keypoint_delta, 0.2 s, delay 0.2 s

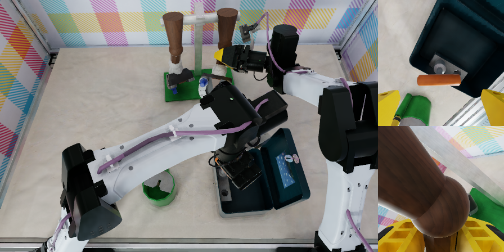R 77 531 533, -94 12 31, 28 79 54, 29. L 80 553 212, 8 99 7, 59 1 -81, 94. Camera 701, -2 87 49, 100 2 0

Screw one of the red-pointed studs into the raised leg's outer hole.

R501511504509519523495463500 L445482532539491521540490532
